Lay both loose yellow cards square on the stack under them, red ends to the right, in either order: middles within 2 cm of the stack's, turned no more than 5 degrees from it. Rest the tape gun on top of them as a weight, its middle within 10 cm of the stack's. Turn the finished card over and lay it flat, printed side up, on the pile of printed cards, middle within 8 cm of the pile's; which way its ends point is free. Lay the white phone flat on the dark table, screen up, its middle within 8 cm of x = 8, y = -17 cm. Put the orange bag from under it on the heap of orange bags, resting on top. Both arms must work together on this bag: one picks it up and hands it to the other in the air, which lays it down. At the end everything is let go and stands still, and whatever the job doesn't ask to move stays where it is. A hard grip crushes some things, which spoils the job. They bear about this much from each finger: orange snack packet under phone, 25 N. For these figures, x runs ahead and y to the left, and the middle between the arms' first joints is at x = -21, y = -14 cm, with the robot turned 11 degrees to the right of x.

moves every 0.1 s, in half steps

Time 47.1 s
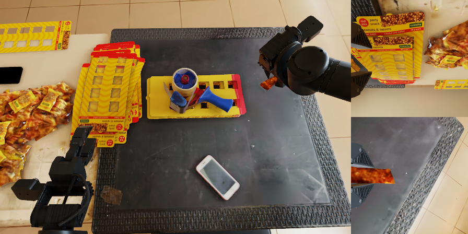C567 R591670358533591523558500418028e619588280 L439659305502553585501415553041e430614165

R501490504
R501490504
R501490504
R501492504
R499494504
R500496502
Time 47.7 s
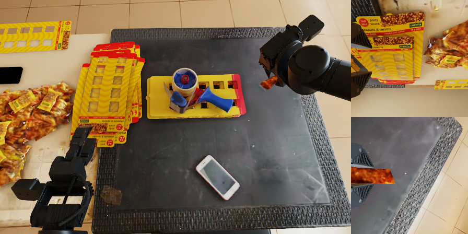C567 R591669358533591523557500418028e619588280 L439659305502553585501415553041e430614165

R500496502
hold
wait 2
R492498497500492498500 L508496501503506506500
R485496494501484496500 L514494502506512513500
R468490485503464490500 L529494506511526526500
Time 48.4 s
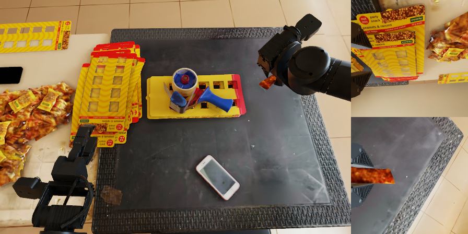C567 R588668358533590527564500423028e620586280 L442657306504549587512413549041e429612165

R454486480506448487500 L541490510515538538500
R434482467507428481500 L559488512521550551505
R423476461507414477500 L569484514528558560505
R413474456508406475500 L575486514527562564506
R415472458510406475500 L572486516529564567500
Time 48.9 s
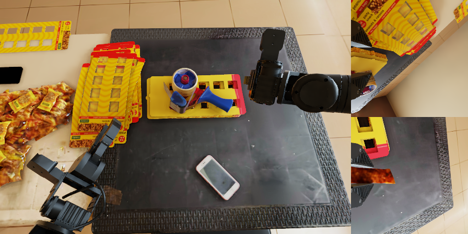C567 R568662350519582554598488485028e626578279 L460652310528535589570429506047e421604173

R415474456510406475500 L572482518529564567505
R415472456510406475500 L570482518529562567500
R415472458510406475500e507464493 L574476518531564567505e475478567
R415470458511408475500e503470494 L574476520531564567500
R413472456510408475500 L573472524533564567500
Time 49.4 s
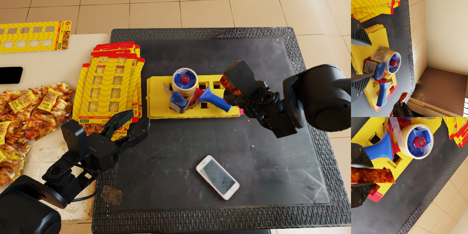C567 R544655339482576563570465562028e627567277 L480647314556539573582488444053e415596191

R411468457510406475500 L575470525533566567500
R415470460511408475500e488464496 L574470522531564565505
R421474459511412475500e490476497 L571468524532562563505
R431478462509428481500 L562474521527552552505
R444480470506442485500 L552476517524544544500
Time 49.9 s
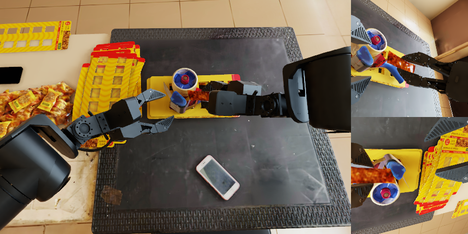C567 R523648328454578544500451587028e624558276 L498642318564557552531542415058e413586214

R464490481504460488500 L535486511516530530500
R481496491503476492500 L523486509510518517500
R494500497503490496500e500504502 L507496505503508508500
Re502508502 L502496502
R502504498
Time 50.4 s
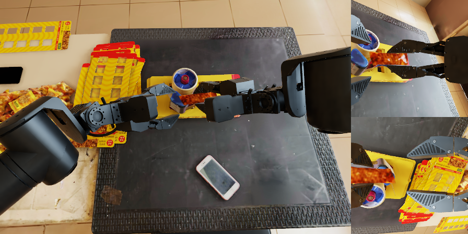C567 R519646327451579538485449585028e623556276 L502640319563562547516550415059e414582221

R502504498
R502504498
R502504498
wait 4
L507506505
L515514510
L526526516
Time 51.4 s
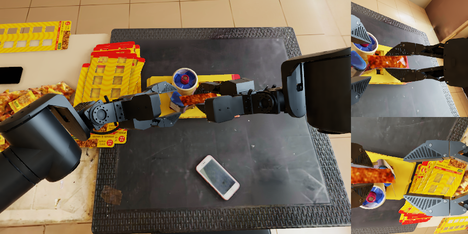C567 R519647326451579538485450585028e623556276 L504641322563561548516551415059e415581224

L532536519
L528536516498500500494
L521530511498500500494
L517524508498500500492
L515522508498500500495
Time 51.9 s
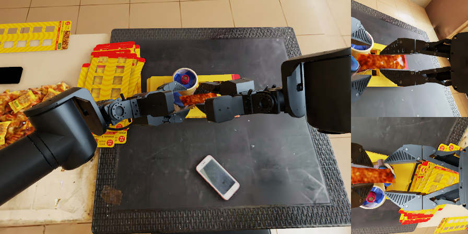C567 R519647326451579538485450585028e623556276 L510647326563561548516551415053e418580232

L508514503498500500488
L502508498498500500488
L501506496500500500488
L500504498500500500488
L501506496498500500488
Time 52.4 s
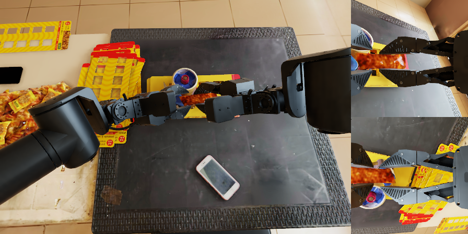C567 R519647326451579538485450585028e623556276 L511648326563561548516551415035e419580234

L502504498498500500488
L500502498500500500488
L500502500500500500488
L500502500500500500490
L500500500500500500491
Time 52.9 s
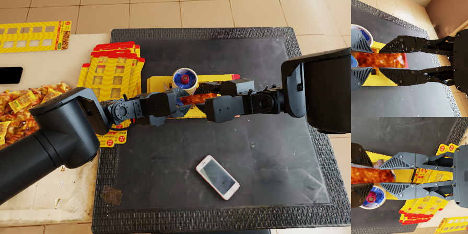C567 R519647326452579538484450585028e623556276 L511648326563561548516550415024e419580234

L500500500500500500494
L500500500500500500494
R498500500500500500514 L500500500500500500504
R500498500500500500508
R500498500500500500523
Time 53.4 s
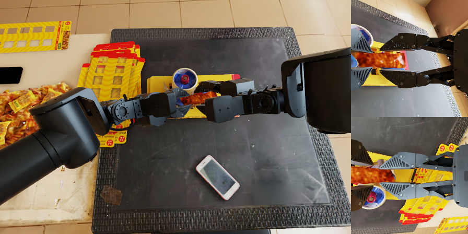C567 R519647326452579538484450585038e623556276 L511648326563561548516550415024e419580233

R500498500500500500518
R505490495500500500514 L491490495
R511480491500500500505 L482482487
R525456483 L458478484498492498500
R536440475 L438480479497486495500
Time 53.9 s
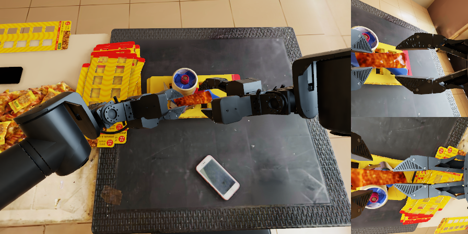C567 R523642323452579537484450585053e627554274 L504646323562562549519549415024e416582226

R538430473 L407496485495470493500
R538430473e555480469 L386510492491460489500
R527446481e541492477 L370518492490454486500
R516464488 L362518493490450486500
R507484493 L360518493488448486500
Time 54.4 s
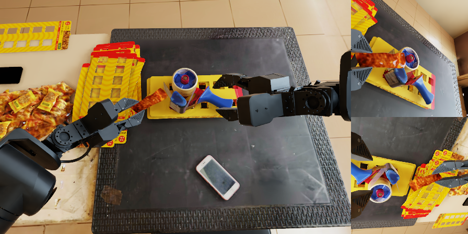C567 R530630318451579538484450585053e636549268 L472650320545562565556537426024e413591202

R504494501 L359514495490448486500
L357514496489450488500
L355516496489450488500
L353514498489448488500
L353516496490448486500
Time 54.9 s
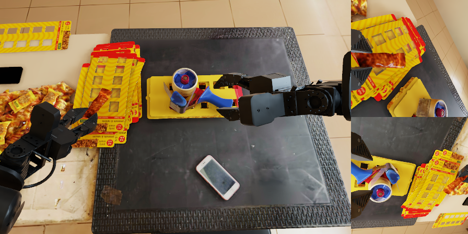C567 R530629318451579538484450585053e637549268 L435656318520566572588521457024e415597189

L353514496490448486500
L351516494489448488500
L351514496489448488500
L351516494489448488500
L351516494489450488500
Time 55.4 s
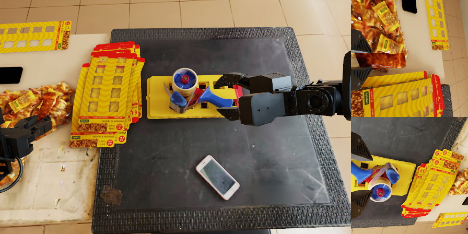C567 R530629318451579538484450585053e637549267 L398662316494573568600508500024e415598191

L354520492489450488500e494496544
L362520493489452488500e493488552
L374520495489456488500
L406532495493468493500
L434546493494478497500
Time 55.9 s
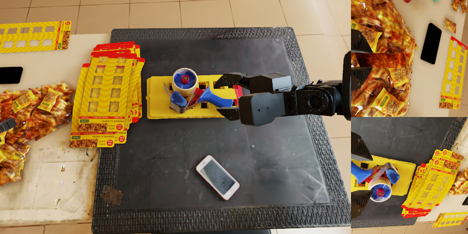C567 R530629318451579538484450585053e637549267 L370667316479579558594500534024e413593203

L469556492496490499500
L487554494
L499546492
L499534494
L500516498498500500516
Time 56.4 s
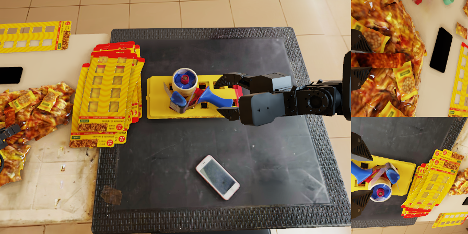C567 R530629318451579538484450585053e637549267 L366678315477580556592500538024e413590208

L500506498498500500516
L498500500500500500512
L498502498500500500505
hold
hold
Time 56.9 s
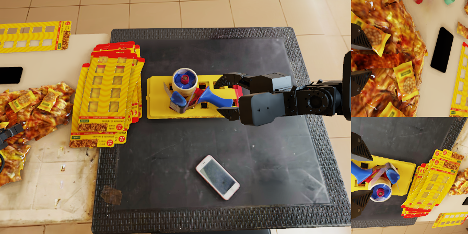C567 R530629318451579538484450585053e637549267 L366679315477580555592500538039e413590208

hold
hold
L503492494
L504484488
L511456481
L517434478
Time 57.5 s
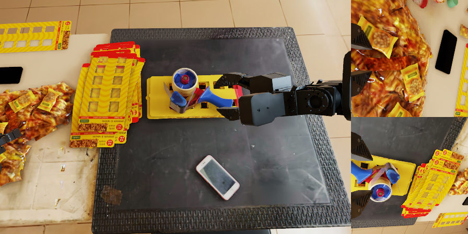C567 R530629318451579538484450585053e637549267 L367676309476581553592502538039e413594202

L521408479506500499500
L522394475
L517396478
L513410480
L508438485
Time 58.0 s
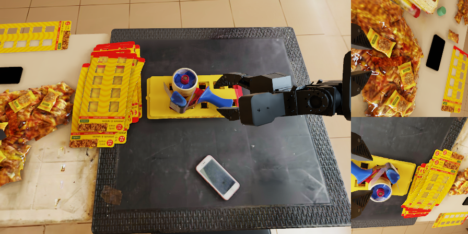C567 R530629318451579538484450585053e637549267 L371655301477580555592501538039e415600191

L505460493
L504480499
L502490502
L502494502
L502494502
L502496502
L502496502
L500496502
L500496502
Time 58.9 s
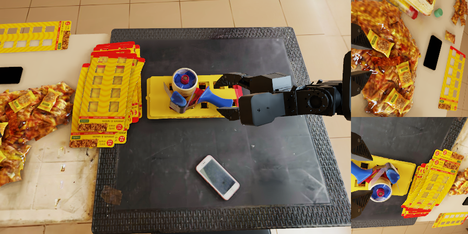C567 R530629318451579538484450585053e637549267 L371652300477580555592501538039e415600190

hold
hold
hold
hold
hold
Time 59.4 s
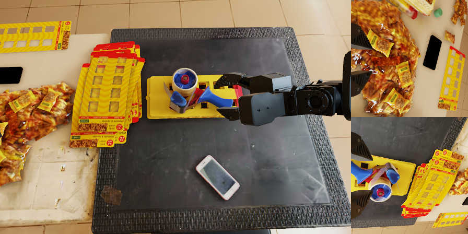C567 R530629318451579538484450585053e637549267 L371652301477580555592501538039e415600190

hold
hold
hold
hold
hold
